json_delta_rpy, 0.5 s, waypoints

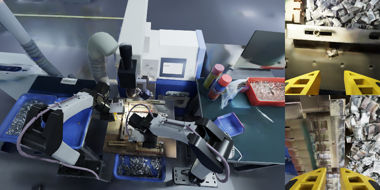R 141 -59 74, -2 -6 -100, 100 -5 -2, 15. L 272 148 99, 6 -39 -92, -99 -10 -2, 27. Camera -85 -30 872, 55 3 -84, 7 -100 1

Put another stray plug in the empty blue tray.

{"right": {"position": {"x": -9.0, "y": 10.2, "z": 1.9}, "rotation": {"roll": 2.6, "pitch": -1.0, "yaw": 2.5}, "grip": 0.11}, "left": {"position": {"x": 9.0, "y": -14.7, "z": -15.6}, "rotation": {"roll": -1.1, "pitch": -0.2, "yaw": 0.2}}}
